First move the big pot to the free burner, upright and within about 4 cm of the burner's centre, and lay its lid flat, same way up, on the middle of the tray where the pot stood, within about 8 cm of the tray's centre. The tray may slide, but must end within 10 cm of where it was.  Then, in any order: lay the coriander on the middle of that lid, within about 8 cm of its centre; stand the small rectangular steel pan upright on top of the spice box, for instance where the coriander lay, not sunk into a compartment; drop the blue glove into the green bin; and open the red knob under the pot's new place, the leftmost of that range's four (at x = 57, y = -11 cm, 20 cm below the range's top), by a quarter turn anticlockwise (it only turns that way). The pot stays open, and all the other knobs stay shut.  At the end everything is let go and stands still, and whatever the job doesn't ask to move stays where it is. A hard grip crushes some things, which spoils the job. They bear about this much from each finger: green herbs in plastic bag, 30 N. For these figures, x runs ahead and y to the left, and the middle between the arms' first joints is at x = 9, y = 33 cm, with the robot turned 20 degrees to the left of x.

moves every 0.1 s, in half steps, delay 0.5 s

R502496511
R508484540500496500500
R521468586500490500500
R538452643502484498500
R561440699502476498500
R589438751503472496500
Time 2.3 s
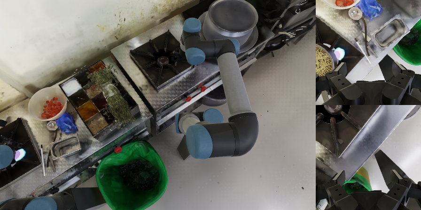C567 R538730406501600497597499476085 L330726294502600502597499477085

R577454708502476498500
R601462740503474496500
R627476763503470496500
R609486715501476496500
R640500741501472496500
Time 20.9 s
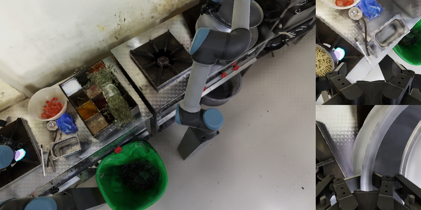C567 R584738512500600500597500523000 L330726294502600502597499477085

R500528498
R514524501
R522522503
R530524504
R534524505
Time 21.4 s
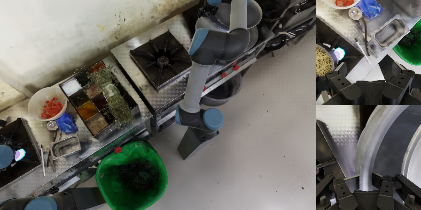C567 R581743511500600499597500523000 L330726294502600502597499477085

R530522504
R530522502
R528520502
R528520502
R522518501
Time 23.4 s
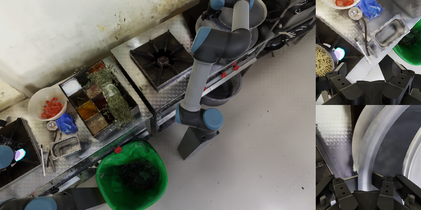C567 R590750514500600500597500523000 L330726294502600502597499477085

R507512495498500500540
R507510495498500500540
R507510495498500500540
R503508496498500500540
R498506498498500500530
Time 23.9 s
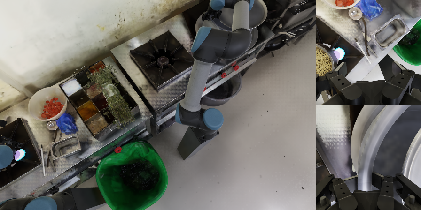C567 R590751514500600500597500523000 L330726294502600502597499477085

R495504497500500500516
R492502498500500500515
R490500498500500500510
R488498500
R488496500
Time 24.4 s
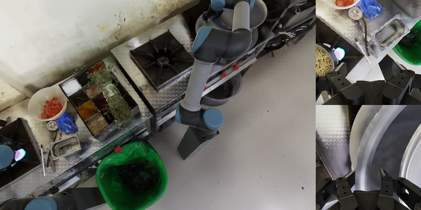C567 R591752513500600500597500523040 L330726294502600502597499477085

R488496500
R490494500
R490494500
R490494500
R492494500
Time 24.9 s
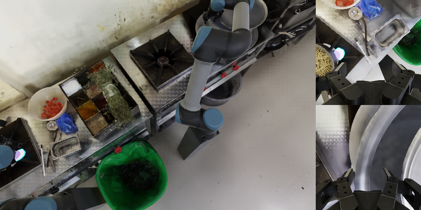C567 R591753513500600499597500523055 L330726294502600502597499477085

R492494500
R494492501
R496494501
R498494502
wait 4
R498504502500500500494
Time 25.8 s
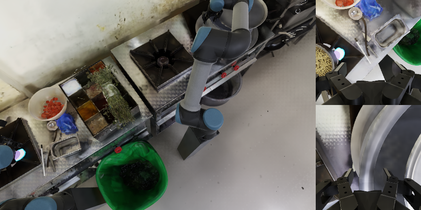C567 R590753513500600499597500523055 L330726294502600502597499477085

R496510501500500500494
R494516501500500500494
R489522502
R487526501
R487530501
R490528500500500500492
R492524498498500500492
R496520499498500502483
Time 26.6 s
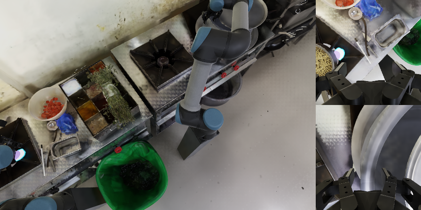C567 R589753513501600500597499523049 L330726294502600502597499477085

R496516497498500502483
R498516498498500502480
R498514498498500500483
R500512498498500500481
R500512498498500500485
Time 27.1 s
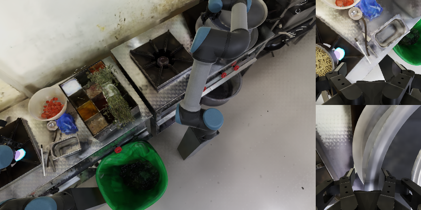C567 R588754514501600501597499523046 L330726294502600502597499477085

R500508500500500500481
R500504500500500500484
R500502500500500500480
R500496498500500500483
R500494500500500500487
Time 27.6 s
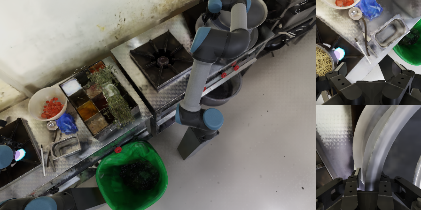C567 R588756513500600500597500523026 L330726294502600502597499477085

R500494498500500500487
R500486498500500500487
R500480498
R500472500
R502464500
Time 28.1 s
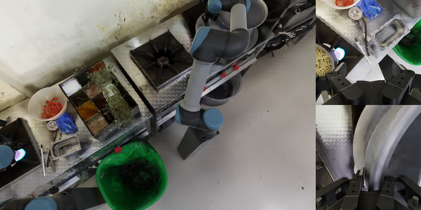C567 R587756513500600500597500523013 L330726294502600502597499477085

R502456502
R502452502
R503448505
R503444505
R503440507
R503438507
R503444507
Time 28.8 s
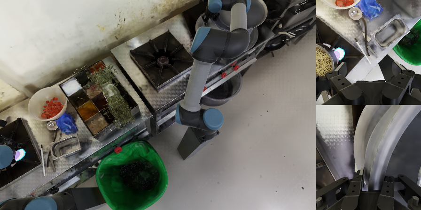C567 R587755513500600498597501523013 L330726294502600502597499477085

R503450505
R503458505506500499490
R503462505506500499490
R503464505507500497490
R505464505507500497490
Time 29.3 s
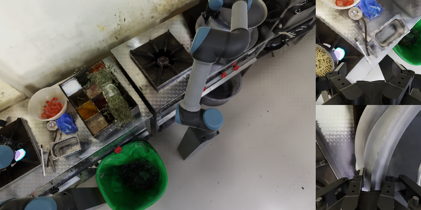C567 R587751513500600497597501523013 L330726294502600502597499477085

R505466505505500497490
R505472505
R505482505
R504492503
hold
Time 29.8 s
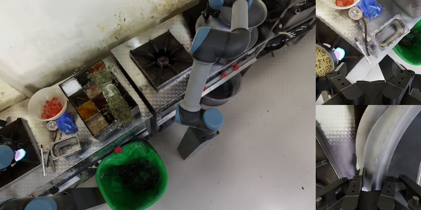C567 R587750513499600498597501523014 L330726294502600502597499477085

R500506500
R500508498
R498508498
R498508498
R498508500
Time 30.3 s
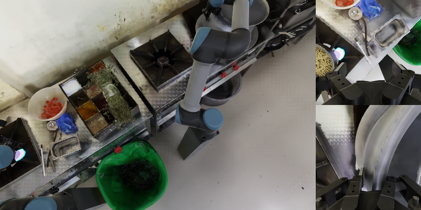C567 R587745513501600500597500523014 L330726294502600502597499477085

R498508500
R498508500
R498508500
R498506500
R498504500
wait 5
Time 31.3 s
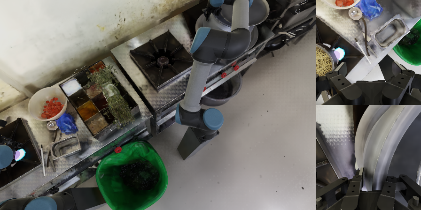C567 R587746513501600499597499523014 L330726294502600502597499477085

R492498500
R467496501502504500490
R428490501502508500490
R380484500502514500490
R331474498502518500490
R286466488502522500490
R247458478502526500490
R296462480502520500490
R276458466502522498490
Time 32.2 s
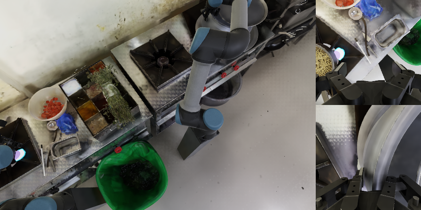C567 R584746513500600499598500522014 L330726294502600502597499477085

R259454450502524498490
R307460456502520498490
R282456438502524498490
R267452423502526500490
R313458435502520500490
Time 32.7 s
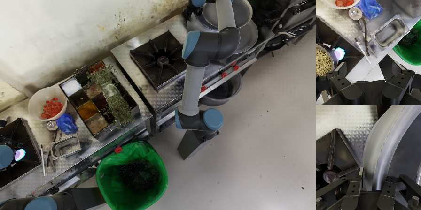C567 R551744511500600499599500510014 L330726294502600502597499477085

R297456417502522500490
R291456404502524500490
R284456388502524498490
R288456380502526500490
R308458383502522500490
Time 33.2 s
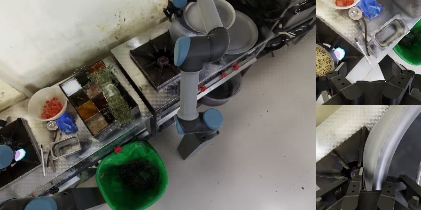C567 R517739503500600498600500498014 L330726294502600502597499477085

R344462396502520500490
R386468421502514500490
R427476446502510500490
R459480469
R481484484
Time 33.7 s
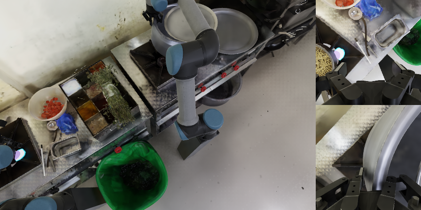C567 R486735488500600499599500486014 L330726294502600502597499477085

R491486492
R497488495
R500488498
R500488498
R502492498
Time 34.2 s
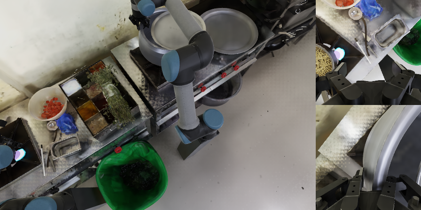C567 R472732479500600499598500480014 L330726294502600502597499477085

R502494500
hold
hold
hold
hold
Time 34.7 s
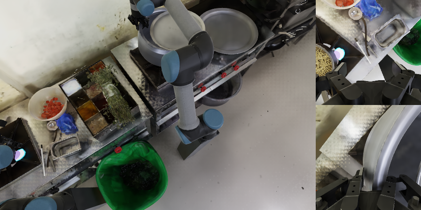C567 R472731478500600499598500479014 L330726294502600502597499477085

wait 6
R500512500
R500522500
R500532500
R500538500
R500542500
R500544498
R500546498
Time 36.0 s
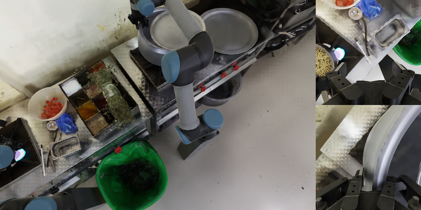C567 R472730478500600500598500480014 L330726294502600502597499477085

R500546498
R500546498
R500548498
R500548498
R500548498
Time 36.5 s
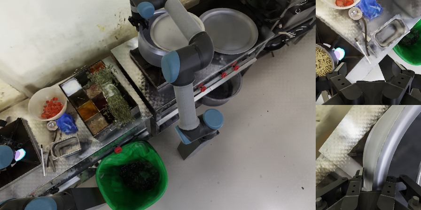C567 R472735478500600500598500480014 L330726294502600502597499477085

R500548498
R500548498
R500548498
R500548498
R500546498
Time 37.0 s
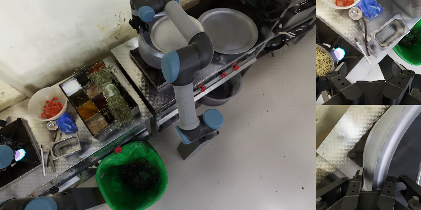C567 R472741478500600500598500480014 L330726294502600502597499477085

R500546498
R498544500
R496542499
R494540501
R492540500
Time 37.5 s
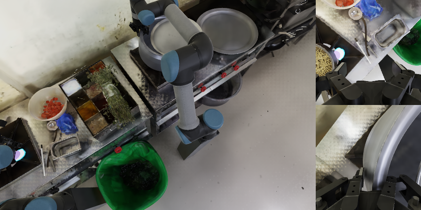C567 R472746478500600500598500480014 L330726294502600502597499477085

R490538500
R488538498
R486536497
R486538497
R489532496498500500538
